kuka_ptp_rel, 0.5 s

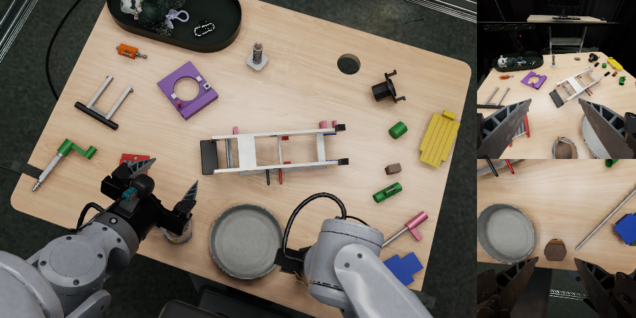R joints -95 -59 42 -118 106 39 -89, 187 -75 77, 1 2 -100, 6 -100 -2, 60. L joints 150 -62 -86 -130 -19 12 12, 249 191 164, 80 -13 -59, -16 -99 1, 78. Camera 93 23 937, 27 9 -96, 33 -95 0

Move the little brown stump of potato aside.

R: PTP_REL {A1 3.95, A2 0.87, A3 -4.95, A4 1.98, A5 0.96, A6 -3.83, A7 0.77}
R: GRIP(60.8)
